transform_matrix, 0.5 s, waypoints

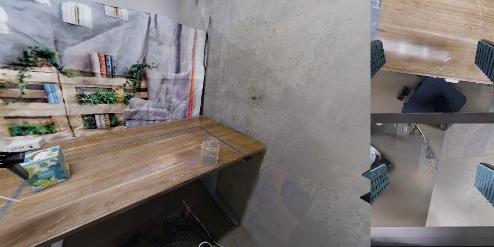R 346 -494 170, 28 0 -96, 63 -76 18, 84. L 345 495 169, 27 3 -96, 63 -76 16, 84. Base. Head 0 23. Camera 96 -1 462, 92 0 -38, 0 -100 0
right matrix: 0.729 0.626 0.277 0.346 0.651 -0.759 0.004 -0.494 0.213 0.177 -0.961 0.170; gripper: 0.084
left matrix: 0.728 0.628 0.274 0.345 0.647 -0.762 0.027 0.495 0.225 0.158 -0.961 0.169; gripper: 0.084
base: 0.000 0.000 0.000
head: 0.000 0.395

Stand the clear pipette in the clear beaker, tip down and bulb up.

right matrix: 0.729 0.626 0.276 0.345 0.651 -0.759 0.004 -0.494 0.212 0.177 -0.961 0.170
left matrix: 0.727 0.630 0.273 0.345 0.649 -0.761 0.026 0.496 0.224 0.158 -0.962 0.168
base: 0.023 0.009 -0.032
